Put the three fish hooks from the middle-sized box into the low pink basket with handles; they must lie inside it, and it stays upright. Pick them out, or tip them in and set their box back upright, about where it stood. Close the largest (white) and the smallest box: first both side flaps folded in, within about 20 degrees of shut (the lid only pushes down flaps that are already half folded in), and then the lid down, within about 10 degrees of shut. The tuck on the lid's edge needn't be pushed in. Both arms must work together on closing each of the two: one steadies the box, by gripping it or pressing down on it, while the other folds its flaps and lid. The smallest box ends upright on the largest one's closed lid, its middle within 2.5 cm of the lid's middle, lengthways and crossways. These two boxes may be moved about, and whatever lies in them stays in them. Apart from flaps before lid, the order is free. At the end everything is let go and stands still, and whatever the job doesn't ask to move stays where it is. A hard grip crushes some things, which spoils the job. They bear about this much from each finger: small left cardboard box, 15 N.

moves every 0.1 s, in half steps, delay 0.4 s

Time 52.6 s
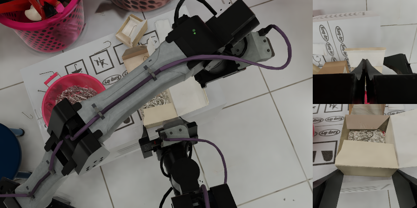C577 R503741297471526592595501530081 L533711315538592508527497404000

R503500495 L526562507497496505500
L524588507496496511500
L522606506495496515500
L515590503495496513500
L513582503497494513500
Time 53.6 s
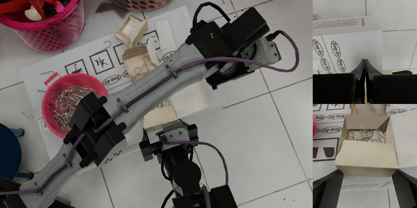C577 R503741295469526592595500532081 L539724317535594506528496404000

L500560498498494511500
L500562498498494511500
L497568496496496511500
L499568496496496511500
L497570495498496509500
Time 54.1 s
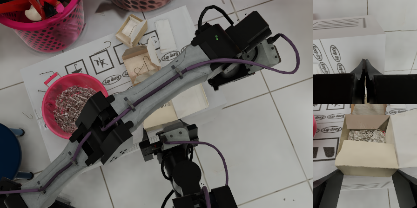C577 R503741295469526591595500532081 L540728317532594506528497404000

L497572495498496509500
L499564496497496507500
L509538502
L511530506504496499500
L509530502
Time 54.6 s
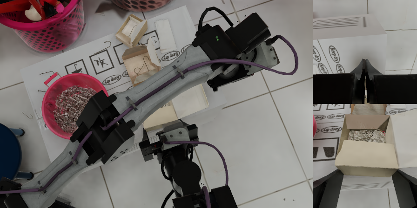C577 R503741295469526591595500532081 L539732317529595505528496404000

L506530501
L504528501
L504524501
L504520499
L502516500
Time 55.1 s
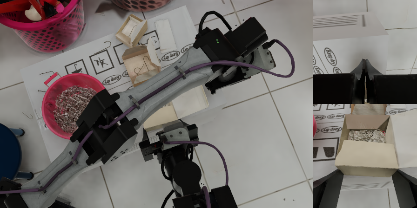C577 R503741295469526591595500532081 L539735316529596504528496404000

L500514500
L496512499
L496512499
L496510499
L498508498
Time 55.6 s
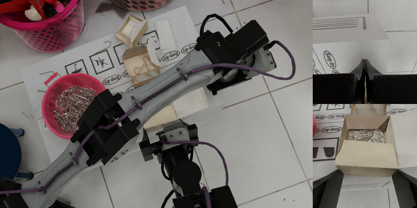C577 R503741295469526591595500532081 L540737317529595506530497404000

hold
hold
L498496500
L498496500
L498496500
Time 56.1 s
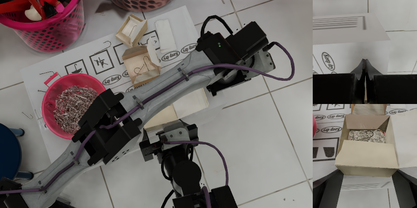C577 R503741295469526591595500532081 L539739316528596506530497405000

L498496500
L498496500
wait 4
L496494499502500498500
L493492497501500496500
L489482498504502489500
L495454503510504480500
L500500500500500500500
L500500500500500500500
L502508500
L493512495495500505500
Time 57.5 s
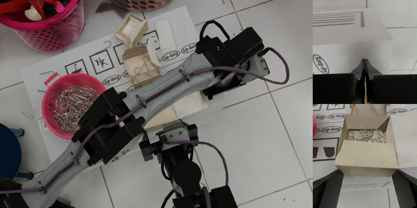C577 R503741295469526591595500532081 L537744315525597504530496405000

L493506497
L495506497
L495506497
L497506496
hold
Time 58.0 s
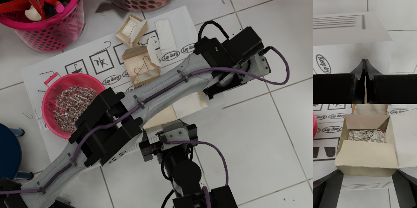C577 R502741295468526591595501533082 L538743315527596505530497405000

hold
hold
hold
hold
hold
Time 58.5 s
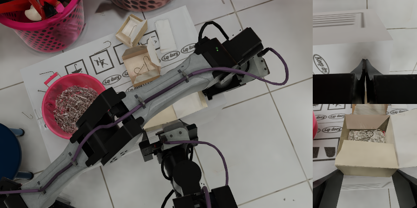C577 R502741295469526591595501532082 L537744315525597504530496405000

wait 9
L500496500
L500492500
L498484500502500500500
L498476500
L494470501502502502500
L492460502
L488460500
L483462497
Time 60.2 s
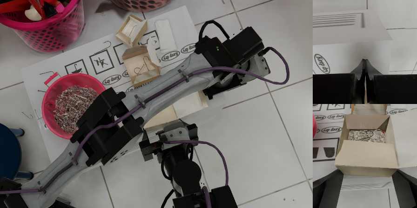C577 R503741295469526591595501532082 L537743315526597504530496405000

L478460494
L479452496
L477444497506502499500
L473436495506502499500
L468430494506502499500
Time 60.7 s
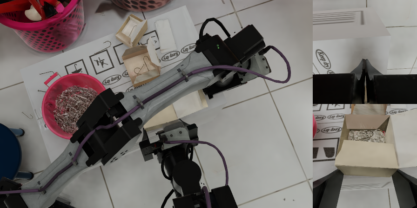C577 R503741295469526591595501532082 L537741314525597503530496405000

L466430495
L464430495
L462428495
L460426496
L458424494
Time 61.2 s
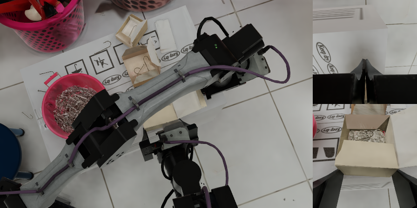C577 R503741295469526591595501532082 L535737313525597504529496405000

L451422492
L447422489
L440424486
L438428484
L433436483
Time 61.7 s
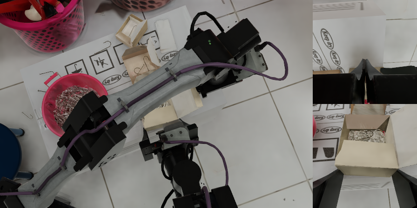C577 R503741295470526592595501531082 L531729313525597504530496405000

L431444482
L429454482504504497500
L431462482505504495500
L436472485507504494500
L444480487509504492500
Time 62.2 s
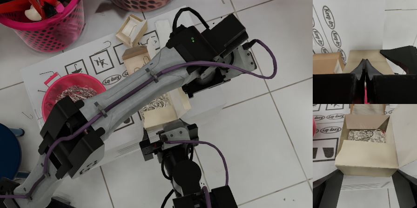C577 R503741295470526592595501531082 L522721310524597504530496405000

L453490491508504490500
L456498495510504488500
L462508495510504488500
L469512496509504486500
L482516500509506486500
